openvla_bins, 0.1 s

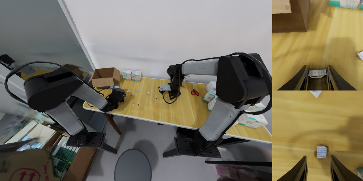R 261 44 631, 4 67 74, 6 -74 67, 38. L -148 35 686, -7 -28 96, 99 -9 5, 33. Camera 553, -4 -65 -76

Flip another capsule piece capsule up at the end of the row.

128 128 128 128 128 128 98 128 127 126 128 128 128 65
